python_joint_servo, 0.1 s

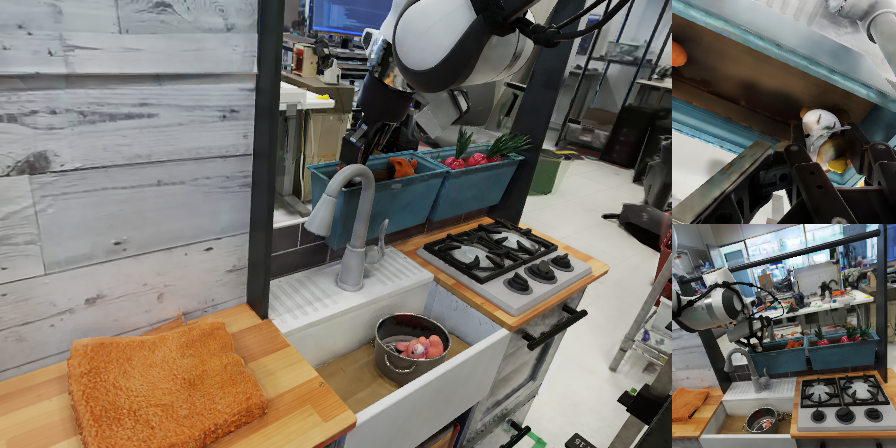R joints -15 65 14 -71 -24 155 -18, 822 -48 288, 35 0 -94, -42 89 -16, 35. Camera 314 394 519, 69 -57 -44, -58 -80 13
arm.servo_j([-0.255, 1.141, 0.251, -1.232, -0.413, 2.701, -0.318])
arm.gripper.move(0.035)

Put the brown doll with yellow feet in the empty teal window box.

arm.servo_j([-0.253, 1.151, 0.248, -1.222, -0.399, 2.709, -0.342])
arm.gripper.move(0.000)
